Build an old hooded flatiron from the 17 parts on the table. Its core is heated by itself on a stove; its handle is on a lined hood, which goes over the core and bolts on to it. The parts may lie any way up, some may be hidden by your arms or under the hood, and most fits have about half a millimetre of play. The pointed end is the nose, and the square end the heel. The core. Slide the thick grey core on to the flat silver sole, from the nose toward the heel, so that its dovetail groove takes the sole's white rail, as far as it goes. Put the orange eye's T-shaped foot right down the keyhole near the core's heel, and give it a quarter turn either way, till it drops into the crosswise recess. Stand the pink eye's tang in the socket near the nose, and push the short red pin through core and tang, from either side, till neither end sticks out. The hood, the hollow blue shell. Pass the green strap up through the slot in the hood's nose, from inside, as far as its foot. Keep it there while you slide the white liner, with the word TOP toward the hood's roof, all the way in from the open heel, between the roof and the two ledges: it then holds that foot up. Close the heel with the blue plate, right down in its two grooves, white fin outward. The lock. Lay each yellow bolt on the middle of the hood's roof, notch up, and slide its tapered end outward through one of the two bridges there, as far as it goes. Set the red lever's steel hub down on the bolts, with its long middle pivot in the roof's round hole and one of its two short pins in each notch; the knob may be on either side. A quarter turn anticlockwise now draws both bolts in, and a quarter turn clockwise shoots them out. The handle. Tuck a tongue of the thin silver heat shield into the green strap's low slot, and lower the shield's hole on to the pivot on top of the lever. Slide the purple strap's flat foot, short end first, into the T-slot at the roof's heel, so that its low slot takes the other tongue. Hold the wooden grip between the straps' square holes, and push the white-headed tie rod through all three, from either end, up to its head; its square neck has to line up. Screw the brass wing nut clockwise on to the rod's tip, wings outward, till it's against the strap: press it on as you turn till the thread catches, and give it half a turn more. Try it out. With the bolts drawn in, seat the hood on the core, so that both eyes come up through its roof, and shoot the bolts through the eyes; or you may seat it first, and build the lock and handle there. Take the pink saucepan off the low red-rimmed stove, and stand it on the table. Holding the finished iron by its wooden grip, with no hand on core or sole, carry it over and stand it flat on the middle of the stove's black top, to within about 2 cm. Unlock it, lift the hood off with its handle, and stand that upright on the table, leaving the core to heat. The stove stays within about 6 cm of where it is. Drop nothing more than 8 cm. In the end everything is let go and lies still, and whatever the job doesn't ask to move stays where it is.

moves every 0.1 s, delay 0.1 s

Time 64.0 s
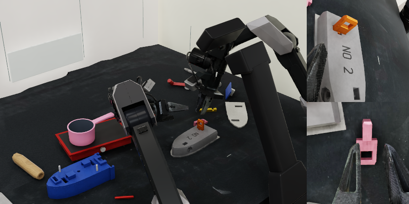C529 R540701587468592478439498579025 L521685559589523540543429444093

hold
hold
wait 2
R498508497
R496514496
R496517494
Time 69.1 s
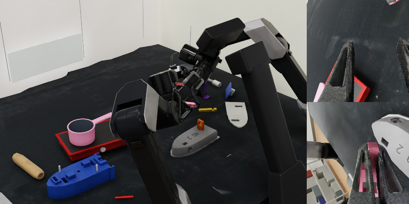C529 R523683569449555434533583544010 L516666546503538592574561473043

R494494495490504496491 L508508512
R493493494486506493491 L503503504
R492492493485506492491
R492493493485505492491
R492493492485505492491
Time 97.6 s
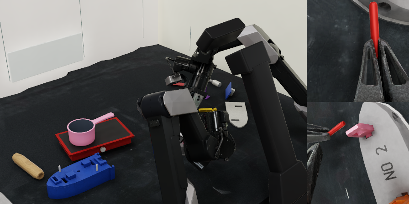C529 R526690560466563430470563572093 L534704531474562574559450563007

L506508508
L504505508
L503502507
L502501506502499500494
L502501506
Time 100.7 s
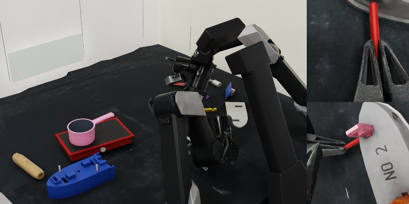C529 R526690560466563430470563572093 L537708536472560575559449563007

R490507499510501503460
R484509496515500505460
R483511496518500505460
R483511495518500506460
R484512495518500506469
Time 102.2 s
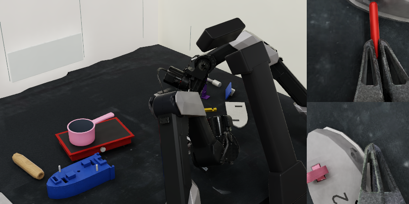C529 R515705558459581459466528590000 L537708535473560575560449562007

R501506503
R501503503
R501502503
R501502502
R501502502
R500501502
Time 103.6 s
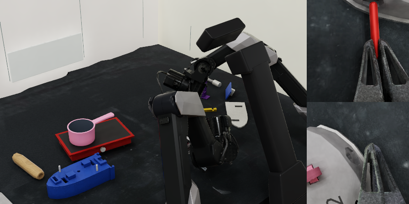C529 R516708558460582460467528590000 L536709536473560575561450562007

R502499497 L497500503
R501498499 L497500503
R500497499 L498499504
R500497499 L498498504
R500497499 L497498505
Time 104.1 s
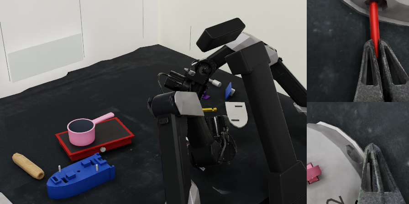C529 R516709558460582460467528590000 L535709537473561575561451562007

R499497499 L496498506
L494498507
L493498508
L493497507
L494497506
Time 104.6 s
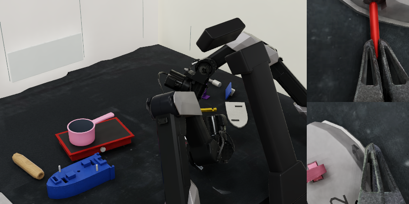C529 R516708558459582461467527591000 L534710538474561575562451561007

L495496505
R502501499 L496497504
R502501499 L496496504
R501501499 L496496504
R502501499 L496496504
R501501499 L496497503
R500500500 L500500500500500500493
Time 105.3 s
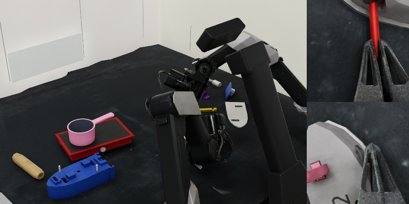C529 R516708559458582461467526591000 L534710539474561575562451562007

R500500500500500500500 L500500500
hold
hold
hold
L500499500
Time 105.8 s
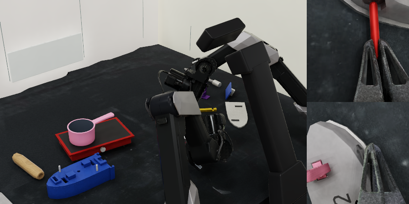C529 R516707559458582461467526591000 L534710539474561575562451562007

L499499499500501500493
L499498499501502499493
L499498499
L499497499501502499493
L499497499
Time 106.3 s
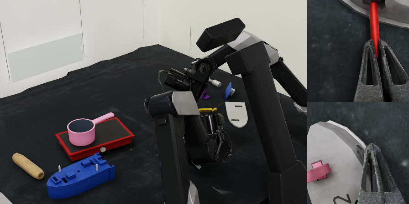C529 R515707559458582461467526591000 L533710539477561575563450560007

L498497499
L498498499500501500493
L498499500
L497498501
L497499502
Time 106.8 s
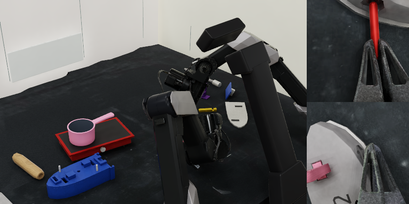C529 R515707559458582461467526591000 L533709539479562576564450559007

L496499503
L495499505
L493499506
R502501498 L492499507
R502501497 L491499507
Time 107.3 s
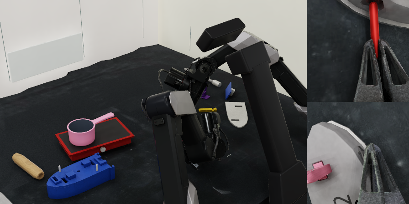C529 R515707560456582462468525591000 L532709540480562576565451558007

R503501496 L500500500500500500493
R503502495 L500500500
R503502494
R503502494
R503502494 L502500498
R503502494 L504500496
R503502494 L504500496
R503502495 L504501495
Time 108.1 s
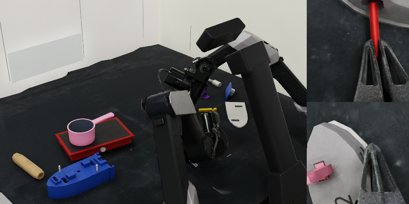C529 R515707560456582462468525591000 L532709540479562576565450558007

R503502496 L504500494500502500493
R501502498 L506501493500504500493
L506500492500504501493
R498499502 L505500493500503501493
R497498502 L504500495
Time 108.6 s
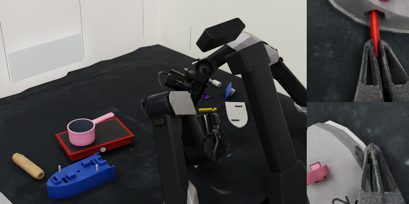C529 R516708558459582460467527590000 L532708539480560577566450556007

R497497502 L504500496
R497497502 L504500497
R497497502 L504500497
R498498502 L504500497
R499498501 L504500498
R499499501 L503500499
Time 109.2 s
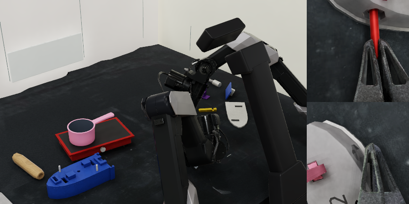C529 R516708558459582460467527590000 L533708538480560577566450556007

R499499501 L502500499
hold
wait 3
L501501501500498500493
L501502502499496500493
L501503503499495500493
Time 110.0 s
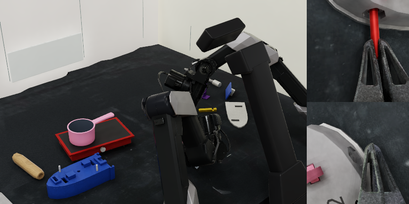C529 R516708558459582460467527590000 L533708538479561577566451557007

L501502504500494500493
L499502505500496500493
L496502506
L496502505
L496501505
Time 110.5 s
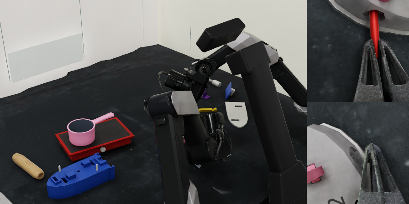C529 R516708558459582460467527590000 L533708539475561575563451560007

L495501506
L494501506
L495501506
L497501504
L498501503
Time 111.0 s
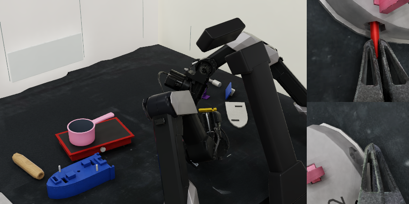C529 R516708558459582460467527590000 L531708541475561575562450560007

L498501502
L498501502
hold
hold
hold
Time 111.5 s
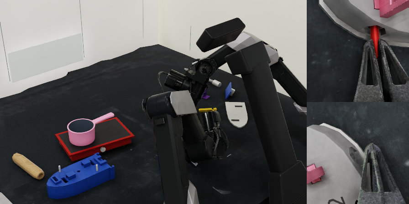C529 R516708558459582460467527590000 L531708541475561576562450561007

hold
L501501500500501500514
L501501500500501500506
hold
hold
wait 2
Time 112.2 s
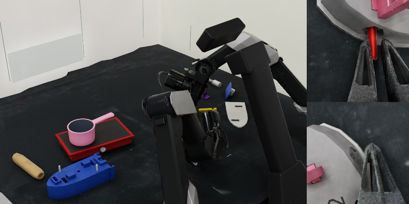C529 R516708558459582460467527590000 L531708542476560576562450560013

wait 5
L503500496
L506500494
L508501492
L508501493
L508502493
L508502493
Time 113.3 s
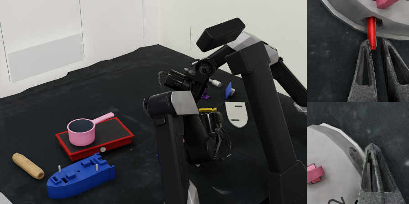C529 R516708558459582460467527590000 L533708539475560576562450560013

L506502495497500503487
L503502498494500505487
L502501500492500507500
L502499502491500508500
L503499502490500508500
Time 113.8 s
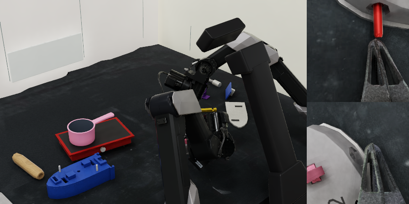C529 R516708558459582460467527590000 L534709537470565570566461564000

L503500502490500508500
L503499502495500505500
L503499502
L502500500
hold
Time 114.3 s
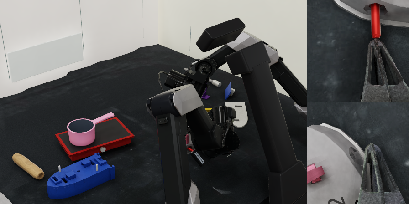C529 R516708558459582460467527590000 L534709538463568563569474568000

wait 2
L498500503
L495500505
L493500506
L491501507500501499500
L490500508
L489500508
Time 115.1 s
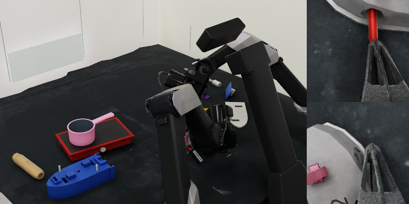C529 R515708558458582461467527591000 L532709540465568564570473566000

L491500506
L491501506
R502501499 L490501506
R502502498 L490501506
R502502497 L489501506
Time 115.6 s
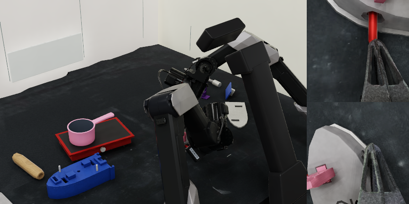C529 R515707559457582462467525591000 L531708542466568564570473566000

R502502497 L489502506
R502502498 L493502503
R502502498 L495502500
R501502498 L497503499
R501502498 L497503499
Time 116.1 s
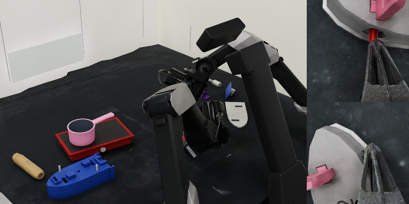C529 R515707559457582461467526591000 L529708545465568565569472566000

R501502498 L497503499
R501502499 L497502499
R501502499 L497502499
R501502499 L497502499
R501501499 L498502499
R501502499 L498501499
R501502499 L498501499
R501502499 L500501496
R501502499 L502501494
R501502499 L504501492
R501502499 L504501493
L504503496499504501500
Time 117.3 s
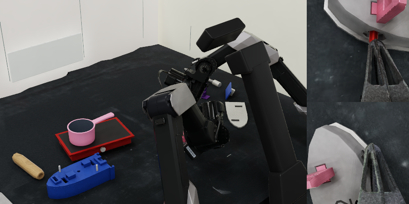C529 R515707558458582461467526591000 L529708544464568564569472567000

L504505498500508501500
L504505498500506500500
L503504498
R498498502 L506498501
R497497503 L506497502
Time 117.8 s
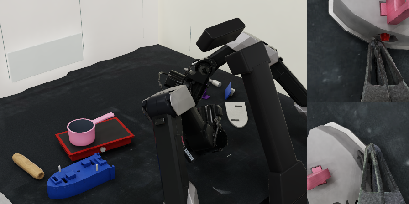C529 R516708558459582460467527590000 L528710543466568565573475564000

R497497502 L506497502
R497497502 L506497502
R497497502 L504497502
R498497502 L503498501
R498497502 L502498501
R498497502 L502499500
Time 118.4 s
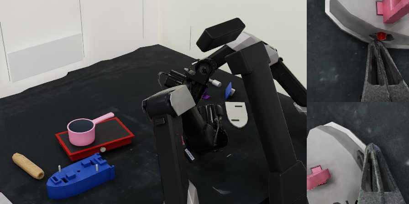C529 R516708558459582460467527590000 L529710543467568566573474563000

R499498501
hold
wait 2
L498500500499501501500
L495500500499502502500
L494501503
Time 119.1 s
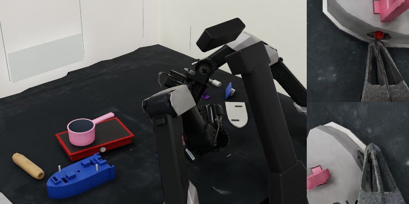C529 R516708558459582460467527590000 L529710543468568566575475561000

L493501504
L495500504
L495499505
L494499506
L495499504
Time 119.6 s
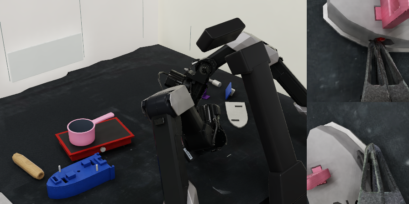C529 R516708558459582460467527590000 L528710544469568566575476561000

L496499503
L496499502
L496499503
L496499502
L496499502
L497499502
L497499502
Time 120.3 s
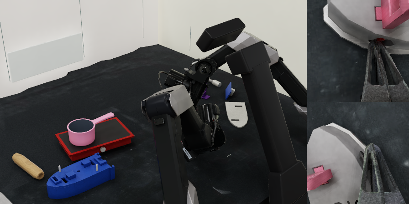C529 R516708558458582461467527591000 L527710545468568566575476561000

L498499501
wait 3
L502500498
L504499496
L506499494
L506498496
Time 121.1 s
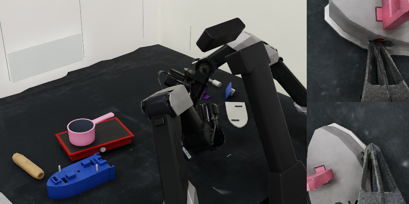C529 R515708558458582461467526591000 L527710545467568566575476562000

L507498498499502498500
L506498499
L504497500
L503498499
L504499498
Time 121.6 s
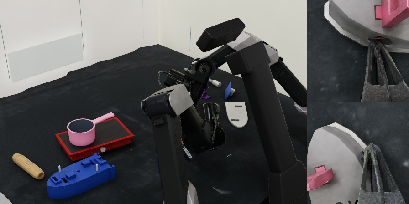C529 R516708558458582461467527591000 L527710545468568566575476562000

L504499498
L504499498
L503500499
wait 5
L498500502
L496501504501500500500
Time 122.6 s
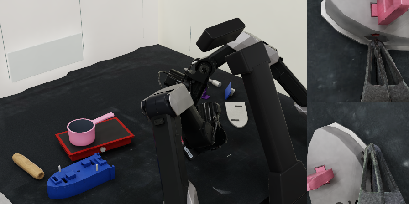C529 R516708558458582461467527591000 L529709544470569566575475561000

L495501504
L495502503
L495502503
L495501505
L496501504
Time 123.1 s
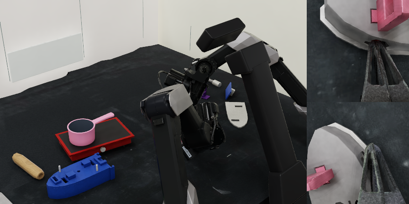C529 R516708558458582461467527591000 L527709546470568567575474560000

L497500503
L496500503
L496500503
L496500503
L496500503
L497500502
L498500502
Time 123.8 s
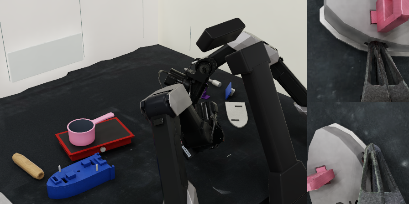C529 R515707559458582461467526591000 L527710546470568567576474560000

L498500501
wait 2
R498496503 L496496488498497499500
R496490507 L494491474497495497500
R494486508 L485489468495494495529
R492482507 L478490467494494493529
R492480506 L474490470495493493520
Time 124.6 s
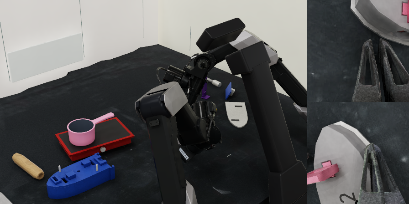C529 R515703559460582459467528590000 L522708537469574559568473569025

R493486505 L483492479497496496500
R494493504 L484493479496496496500
R496498502 L480495474494495494500
R497500502 L474492470494493493500
R496499502 L483491481498495495500
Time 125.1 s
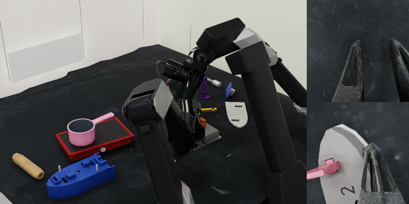C529 R515700560460582460467528590000 L511706526470582548557474578029

R496499502 L484491481498496496500
R497499501 L481494475495495494500
R498500501 L475493470494493493500
L483492481497495496500
L483492481497495496500
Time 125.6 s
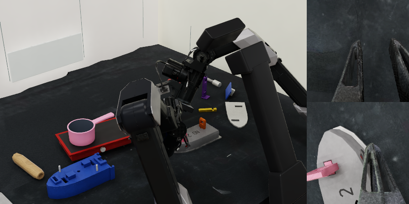C529 R514700561459582460467527590000 L500703516473587540547476585029

L480494475495494494500
L475492470495492493500
L484492481498495496500
L484492481497495496500
L482494475495495494500
